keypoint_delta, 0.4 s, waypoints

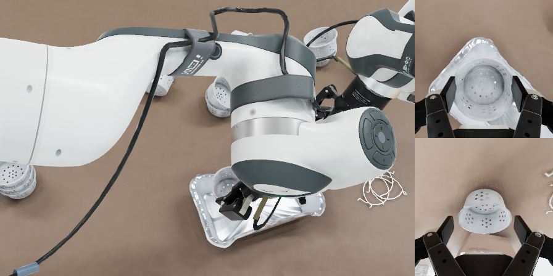R 295 833 447, -31 90 -29, 67 0 -74, 88. L 92 755 322, -36 91 21, 46 -3 89, 68. Camera 867, 6 88 48, 100 -7 0

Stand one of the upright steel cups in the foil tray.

R500500500500500500500500500 L512551497475501459513496531
